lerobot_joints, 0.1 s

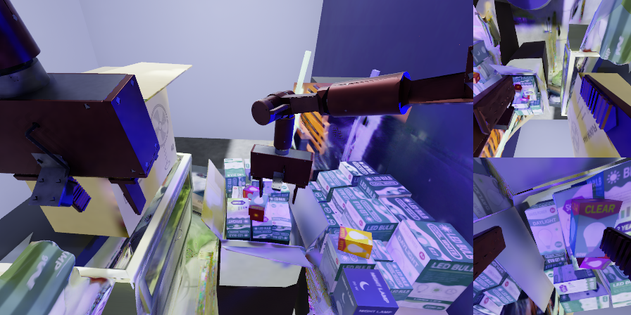R joints -122 -106 127 -64 -19 -71 61, 670 -127 332, 6 -2 -100, 31 95 0, 91. L joints 87 -80 -121 -95 20 -70 -30, 355 160 589, 26 -2 -97, 7 100 0, 68. Base. Camera 135 -1 781, 86 0 -51, -1 -100 0
{"right_j1.pos": -121.8, "right_j2.pos": -105.7, "right_j3.pos": 126.7, "right_j4.pos": -64.5, "right_j5.pos": -19.0, "right_j6.pos": -70.7, "right_j7.pos": 61.3, "right_grip.pos": 99, "left_j1.pos": 86.9, "left_j2.pos": -80.4, "left_j3.pos": -121.3, "left_j4.pos": -94.7, "left_j5.pos": 20.0, "left_j6.pos": -70.1, "left_j7.pos": -29.7, "left_grip.pos": 73, "forward.pos": 0.0, "left.pos": 0.0, "turn_left.pos": 0.0}

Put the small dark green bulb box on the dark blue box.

{"right_j1.pos": -121.9, "right_j2.pos": -105.7, "right_j3.pos": 126.8, "right_j4.pos": -64.5, "right_j5.pos": -19.0, "right_j6.pos": -70.7, "right_j7.pos": 61.2, "right_grip.pos": 100, "left_j1.pos": 86.9, "left_j2.pos": -80.4, "left_j3.pos": -121.3, "left_j4.pos": -94.7, "left_j5.pos": 20.0, "left_j6.pos": -70.1, "left_j7.pos": -29.7, "left_grip.pos": 74, "forward.pos": 0.6, "left.pos": 1.8, "turn_left.pos": 1.1}
